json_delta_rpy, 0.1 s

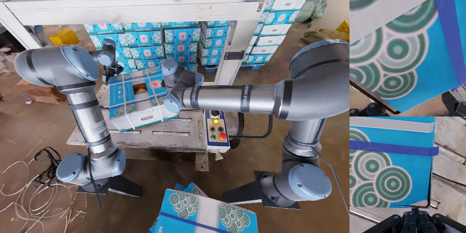R 427 58 143, 12 -5 -99, 43 -90 9, 0. L 668 611 140, -13 40 -91, -98 8 17, 88. Camera -115 3 757, 59 7 -80, 7 -100 -4

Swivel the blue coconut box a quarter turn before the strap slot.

{"left": {"position": {"x": -0.3, "y": -1.8, "z": -1.4}}}
